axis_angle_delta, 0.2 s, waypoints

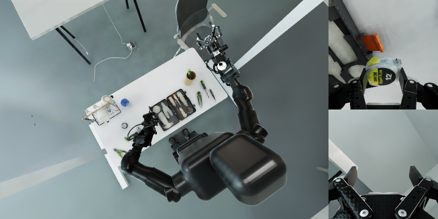R 659 -405 470, 96 4 27, -19 -64 75, 88. L 386 180 88, 29 -11 -95, 33 94 -1, 53. Camera 259 119 1180, 13 -7 -99, -53 -85 -1

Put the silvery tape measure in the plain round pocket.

left position: 1.2 -2.1 0.0; rotation: -0.60 0.09 -0.80 1.1; gripper: 3.6
